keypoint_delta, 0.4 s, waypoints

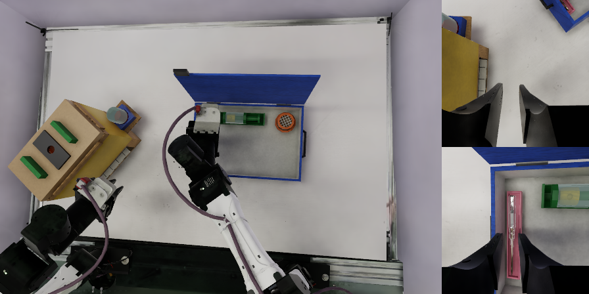R -156 783 81, -13 70 71, 98 22 -4, 20. L -355 673 -57, 38 66 64, 78 14 -61, 21. Camera 896, -13 99 5, 99 13 0

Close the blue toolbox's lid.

R501485499503494504493493504 L500500500497499503504501497
